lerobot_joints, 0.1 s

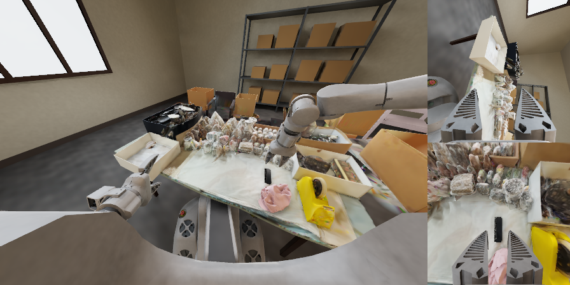R joints 37 -69 -138 -121 157 -17 -62, 223 -293 121, 23 -8 -97, -31 -95 0, 58. L joints 152 -17 -14 -163 -97 21 26, 108 266 198, 92 1 -39, 39 -2 92, 119. Base. Camera -234 23 587, 81 0 -58, 0 -100 -1
{"right_j1.pos": 37.1, "right_j2.pos": -69.4, "right_j3.pos": -137.9, "right_j4.pos": -120.5, "right_j5.pos": 157.0, "right_j6.pos": -17.2, "right_j7.pos": -62.4, "right_grip.pos": 48, "left_j1.pos": 152.3, "left_j2.pos": -17.4, "left_j3.pos": -14.1, "left_j4.pos": -163.0, "left_j5.pos": -96.7, "left_j6.pos": 20.9, "left_j7.pos": 26.4, "left_grip.pos": 99, "forward.pos": 0.0, "left.pos": 0.0, "turn_left.pos": 0.0}

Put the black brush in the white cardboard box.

{"right_j1.pos": 36.2, "right_j2.pos": -68.8, "right_j3.pos": -138.0, "right_j4.pos": -120.1, "right_j5.pos": 156.3, "right_j6.pos": -16.5, "right_j7.pos": -61.2, "right_grip.pos": 49, "left_j1.pos": 152.3, "left_j2.pos": -17.4, "left_j3.pos": -14.1, "left_j4.pos": -163.0, "left_j5.pos": -96.7, "left_j6.pos": 20.9, "left_j7.pos": 26.4, "left_grip.pos": 99, "forward.pos": 0.0, "left.pos": 0.1, "turn_left.pos": 0.0}
